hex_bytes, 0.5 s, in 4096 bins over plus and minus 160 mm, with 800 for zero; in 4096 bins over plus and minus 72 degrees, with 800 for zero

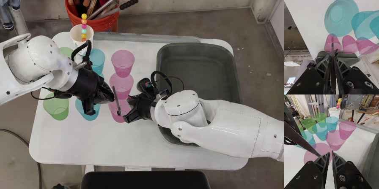R -15 789 439, -51 67 54, 77 7 64, 3. L -58 721 409, 61 79 11, -13 -4 99, 12. Camera 858, 2 87 50, 100 -3 0

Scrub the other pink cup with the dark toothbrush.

800800800800800800FFF81D806827800800800FFF
